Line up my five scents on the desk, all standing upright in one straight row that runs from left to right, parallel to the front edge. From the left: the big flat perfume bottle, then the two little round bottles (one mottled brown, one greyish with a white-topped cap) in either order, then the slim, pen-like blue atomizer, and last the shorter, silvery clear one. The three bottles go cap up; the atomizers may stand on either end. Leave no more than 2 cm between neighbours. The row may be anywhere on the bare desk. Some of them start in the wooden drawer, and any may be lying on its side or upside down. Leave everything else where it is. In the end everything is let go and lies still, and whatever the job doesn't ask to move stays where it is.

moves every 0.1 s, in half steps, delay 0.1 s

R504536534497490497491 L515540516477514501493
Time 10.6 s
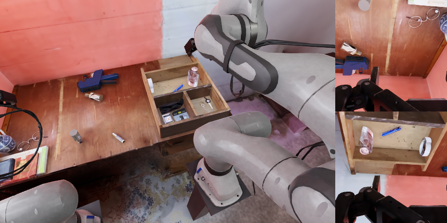C552 R531612412479586546408498462088e575570270 L364616339480588543408499460088e433570211

R510572569493482493491 L527582533453526504493
R512596597491478495493 L532598551443530503489
R507586593493478493500 L526588551446528505494
R511576583493478493492 L527584538448528504489
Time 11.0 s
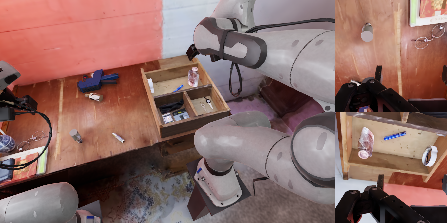C552 R533629427477590538414500448079e574558287 L371636347484598511402486484074e424556229

R514578583493478493492 L530586538448530504493
R511582589493478493485 L529588545446530502495
R510584587493478493492 L526588546445528504500
R510582587493478493493 L529586545446528505493
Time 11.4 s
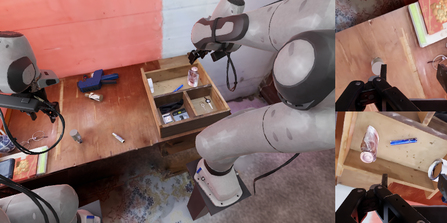C552 R536644442477593530423502437065e570548311 L377653353481596481402483509068e416546257

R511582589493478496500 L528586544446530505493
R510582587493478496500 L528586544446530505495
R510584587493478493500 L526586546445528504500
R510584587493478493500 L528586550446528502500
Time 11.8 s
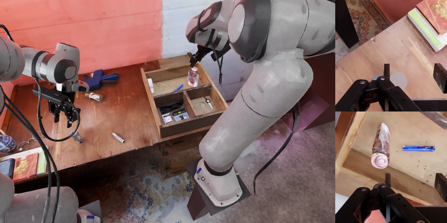C552 R538662459478595521434501425062e556547340 L383673361470581450408489537060e409551294

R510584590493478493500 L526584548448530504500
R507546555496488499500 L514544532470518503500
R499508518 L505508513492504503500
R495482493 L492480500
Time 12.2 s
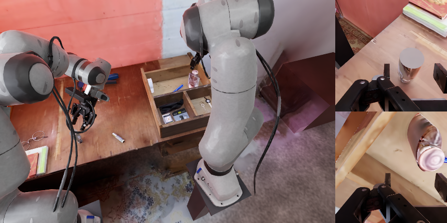C552 R540677473480597514443500418062e537556362 L388688369459563434415500553060e408568322

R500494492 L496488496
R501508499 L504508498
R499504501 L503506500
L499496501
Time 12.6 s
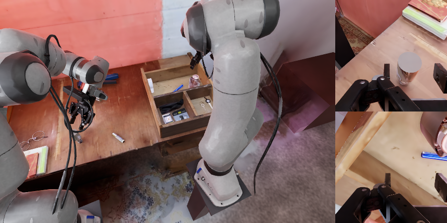C552 R540675472479597515443500418062e538554360 L388687368459564435415500553060e408567320

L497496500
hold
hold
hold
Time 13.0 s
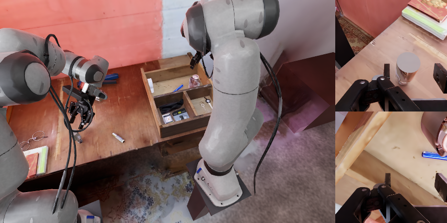C552 R540675472479597515443500418062e539554359 L387686368459564435415500553060e407567320

hold
R503498464500502500500 L494520492
R504498430500504500500 L488540484
R506498408501506499500 L486552479
R506496413501506499500 L488548484
R505526453 L489540485
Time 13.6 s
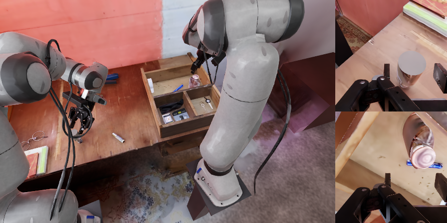C552 R540675458479597515440500420062e545550351 L385694365459564434415500553060e406568322

R501552487 L489544485
R502572510 L491534489
R498568509 L494522495
R500538506 L497506497500500500460
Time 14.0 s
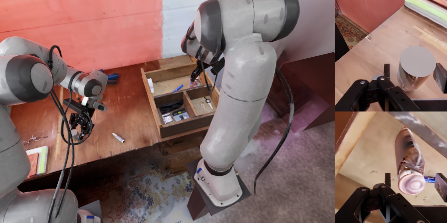C552 R541686454480597515439500420062e543550352 L383701362459564434415500553060e405571324

R502520504 L499506499500500500460
R500508506500500500460 L499504499500500500460
R500508503500500500460 L500504500501500501460
R500506503500500500460 L500502500501500501462
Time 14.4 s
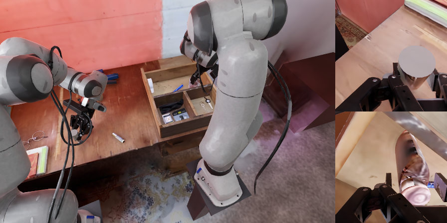C552 R541690454479597515439500421055e540552356 L383702362459564434415501553038e405571324

R500502503500500500460 L500502500500500500463
R500502503501500499460 L500502500501500499463
R500502503501500499461
R500502503501500499461
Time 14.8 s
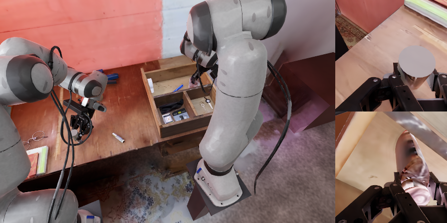C552 R541690454479597516439500421039e540552356 L383702362459564435415500553037e405571324

R501502501500500500461
hold
hold
hold
hold
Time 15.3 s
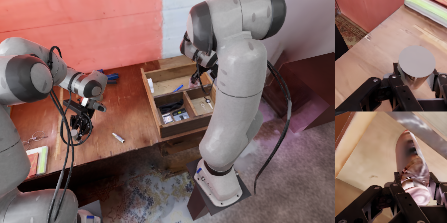C552 R541690454479597516439500421039e541552355 L383702362459564435415500553037e405570323

R500458500 L500468500506500497490
R500414500 L501434501510500492490
R497378497 L488422510527502479490
R501382490 L477438522544504467490
R494398489 L445488545552504461490
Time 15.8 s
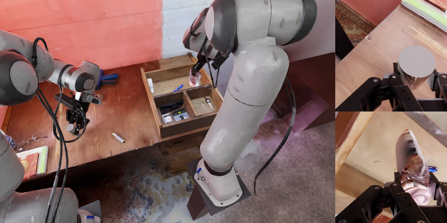C552 R541670455479596516439500420039e552548344 L381690367469581450416502554037e403560312

R475400488 L425514564549506464490
R436420472499490499490 L420530584549506464490
R410442459499482499490 L426526584548506462490
R382482452500480500490 L426518581549506461490
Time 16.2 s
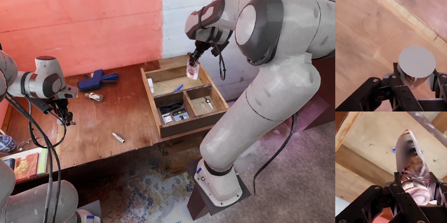C552 R532655451479597515444500417039e562546334 L367694380490598481419502558037e396556303

R380502453500482500490 L426518584549506461490
R382512452500482500490 L430522588549506461490
R379508455501482501490 L432518590551508459490
R378508456501482501490 L432516592552508461490
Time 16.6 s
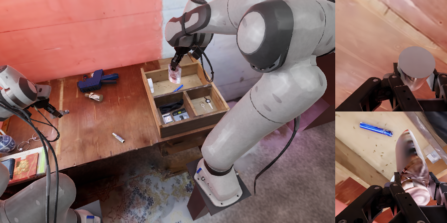C552 R506655441477597511457500410039e560545332 L350698397517597518421502561037e380563304

R379510455500480500490 L428514594553506459490
R378510456500480500490 L450536573540506468490
R378508459500482503490 L467552557529506477490
R379508457500482503490 L494534530514504491490
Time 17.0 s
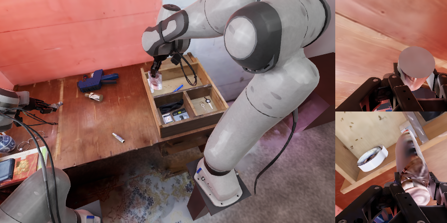C552 R476659430476597507473500404039e551546335 L335708413540579547424501564037e357580303

R379508455500480500490 L504500517506502497490
R376506458500480500490 L506482503
R376506458499482501490 L507490501
R378506459499482501490 L507500501
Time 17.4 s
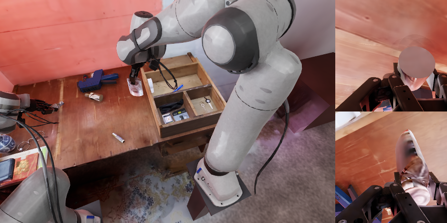C552 R453661421475597504486500401039e540547338 L335708415541577549424500565037e354585304

R379504457500480500490 L504498501
R376504458500480500490 L503494503
R378506459499480501490 L501498501
R378506459499480501490 L503500500
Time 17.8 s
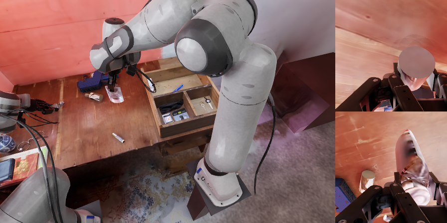C552 R427664411475597500501500400039e526551341 L336708415542577549424500565037e353585304

R378504459500480500490
R376502458500482500490
R378502459500482500490
R379508460500480500490
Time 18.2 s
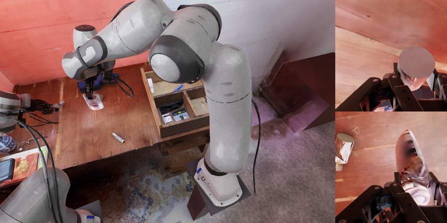C552 R398667400475597495518500402039e508561344 L336708415542577548424500565037e354585304

R379512460500478500490
R402538471500484500490
R425560481503490500490
R464580495
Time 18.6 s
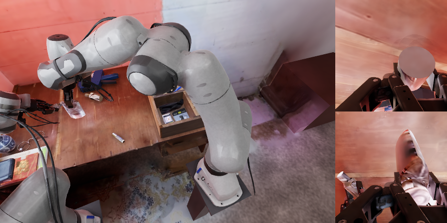C552 R378677392476597491530499405039e495573347 L336708415542577548424500565037e354585304

R480580498
R497540506
R496500504
R497476500
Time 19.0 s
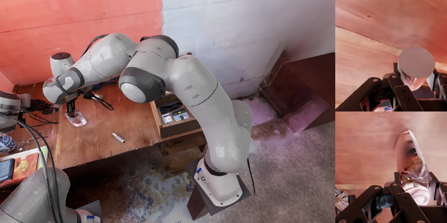C552 R376690392476597493530500405039e490580349 L336708415542577548424500565037e354585304

R501484499
R501494501
R500492503
R501492501
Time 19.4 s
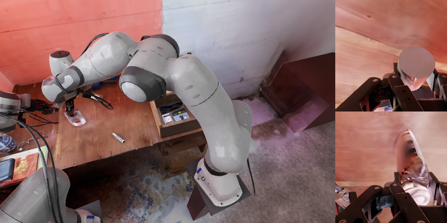C552 R375688392475597492530500405039e490579348 L336708415542577548424500565037e354585304

R501494501
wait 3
R500510500 L499510501
R500520500 L499522501
R497522500 L497524500
